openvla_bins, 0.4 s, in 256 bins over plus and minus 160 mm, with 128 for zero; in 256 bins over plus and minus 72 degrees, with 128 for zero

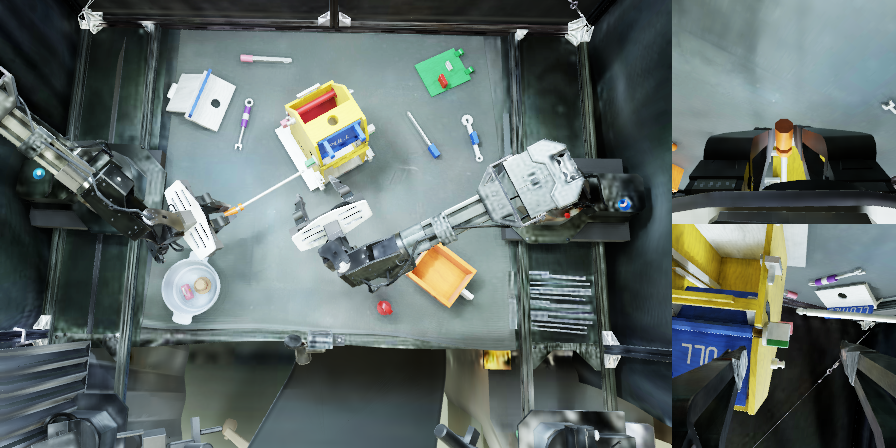R -39 -69 939, -28 -65 71, -89 45 6, 62. L -217 -22 969, 42 -9 90, -51 -84 15, 14. Camera 1064, 1 -19 -98

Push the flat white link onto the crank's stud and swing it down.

128 128 128 128 128 128 253 135 124 128 128 127 128 0
